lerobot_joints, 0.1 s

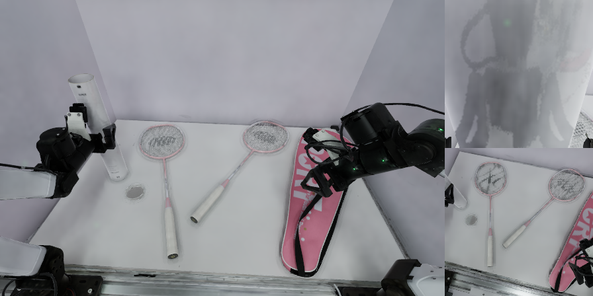R joints 39 63 66 -59 0 -1, 214 -225 247, 43 36 -83, -64 76 0, 85. L joints 0 75 25 47 -1 -1, 397 408 235, 100 2 -5, 2 -100 0, 92. Camera -174 7 670, 75 1 -66, 3 -100 2
{"right_j1.pos": 38.7, "right_j2.pos": 62.8, "right_j3.pos": 65.5, "right_j4.pos": -58.9, "right_j5.pos": -0.5, "right_j6.pos": -1.0, "right_grip.pos": 91, "left_j1.pos": 0.4, "left_j2.pos": 74.8, "left_j3.pos": 24.5, "left_j4.pos": 47.2, "left_j5.pos": -0.6, "left_j6.pos": -0.7, "left_grip.pos": 99}

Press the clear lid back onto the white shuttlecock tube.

{"right_j1.pos": 38.7, "right_j2.pos": 62.8, "right_j3.pos": 65.5, "right_j4.pos": -58.9, "right_j5.pos": -0.5, "right_j6.pos": -1.0, "right_grip.pos": 92, "left_j1.pos": 0.4, "left_j2.pos": 64.6, "left_j3.pos": 21.7, "left_j4.pos": 41.2, "left_j5.pos": -0.5, "left_j6.pos": -0.4, "left_grip.pos": 100}
